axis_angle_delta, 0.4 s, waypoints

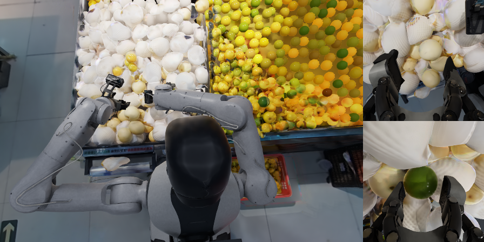R 505 59 150, 50 -9 -86, 86 -5 51, 60. L 421 290 270, 50 -14 -85, -40 -91 -8, 67. Camera 22 31 1172, 29 -2 -96, -9 -100 -1

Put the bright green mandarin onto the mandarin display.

right position: -0.1 0.1 -0.4; rotation: 0.44 0.89 -0.12 0.6; gripper: 3.3
left position: 0.0 0.0 0.0; gripper: 6.8
